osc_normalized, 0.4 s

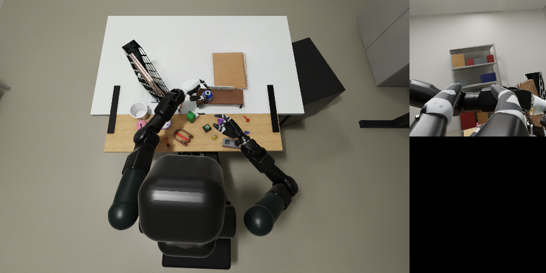R 387 -72 306, 16 89 42, 98 -10 -16, 36, tips 9 43 211, 14 93 203, -3 55 138, -25 64 135, -47 75 136. L 628 -30 135, 5 -87 -49, 100 1 8, 42, tips 6 44 187, 16 137 186, 25 88 133, 47 96 126, 69 107 120. Camera 31 -35 1120, 32 0 -95, 4 -100 1

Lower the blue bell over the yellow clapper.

[0.000, 0.000, 0.000, 0.000, 0.000, 0.000, 0.06, 0.000, 0.000, 0.000, 0.000, 0.000, 0.000, 0.000, 0.000, 0.000, 0.000, 0.000, 0.000, 0.000, 0.000, 0.000, 0.011, -0.040, -0.034, -0.012, -0.024, 0.001, -0.01, 0.000, 0.000, 0.000, 0.000, 0.000, 0.000, 0.000, 0.000, 0.000, 0.000, 0.000, 0.000, 0.000, 0.000, 0.000]
